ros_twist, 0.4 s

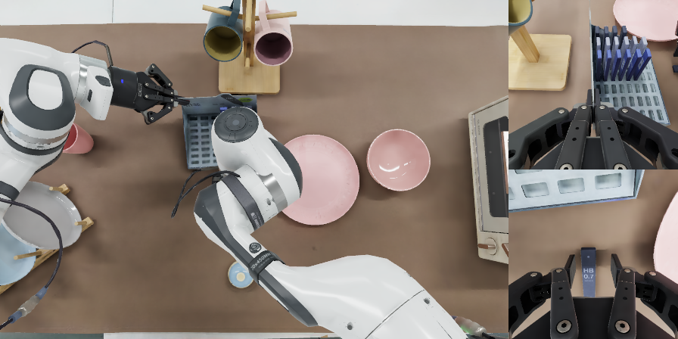R 480 23 27, -25 0 -97, -6 -100 1, 45. L 680 157 129, 0 -77 -64, -100 -1 0, 3. Camera 439 -1 854, 12 0 -99, -1 -100 0

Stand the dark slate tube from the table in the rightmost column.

right_twist: {linear: {x: 0.000, y: 0.000, z: -0.022}, angular: {x: 0.00, y: 0.00, z: 0.00}}
right_gripper: {position: 0.044}
left_twist: {linear: {x: 0.000, y: 0.000, z: 0.000}, angular: {x: 0.00, y: 0.00, z: 0.00}}
left_gripper: {position: 0.000}
